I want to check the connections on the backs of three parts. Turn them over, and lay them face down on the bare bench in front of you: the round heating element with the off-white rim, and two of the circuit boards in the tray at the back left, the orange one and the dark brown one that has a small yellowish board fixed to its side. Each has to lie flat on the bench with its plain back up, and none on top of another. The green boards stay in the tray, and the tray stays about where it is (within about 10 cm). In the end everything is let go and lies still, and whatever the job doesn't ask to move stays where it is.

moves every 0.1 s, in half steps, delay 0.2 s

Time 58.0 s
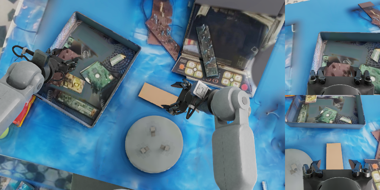C576 R516842335449582526546500589076e555773223 L434844374529578556588500453065e375743265

R501490496495504507507 L505482495498498490490
R500480492491508514507 L510464490496496480490
R507474484491510518505 L520452479497496476490
R508470478491510518500 L536450468499496476490
R510472471490510519500e528496476 L549452459497498476490
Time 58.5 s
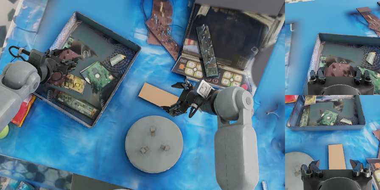C576 R515840333445579525548506587082e555773223 L436840372535576555589491455065e373742263

R507484484494506511500e532494485 L532468475499498486490
R514490481493506507500 L530472475499498484490
R506480472491508514500 L541470463497496478490
R510474467491510518500 L548466455497496476490
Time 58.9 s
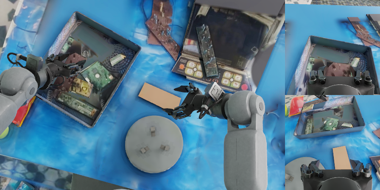C576 R516835329437574524552517584083e558773219 L443832366544571554588478458065e369740258

R508486480494506511500e528492478 L533476471499498486490
R508488478494506509500e534490479 L531478471499498486490
R510484469490508512500 L541472463500498480490
R511480465489510517500 L553470450497498476490
